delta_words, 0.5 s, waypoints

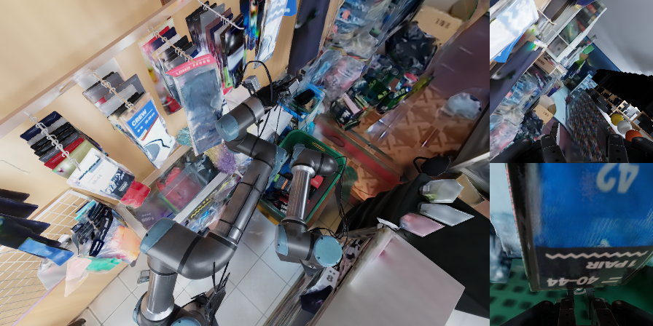R 443 1748 730, 29 92 27, -83 10 54, 18. L 167 688 567, 74 6 67, 52 -69 -51, 51. Camera 1252, 0 94 35, 100 0 0

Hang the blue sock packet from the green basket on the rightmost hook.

R right 36 up 196 near 105 tipaway 3 cw 8 tipleft 1 close 18 L right 0 close 1
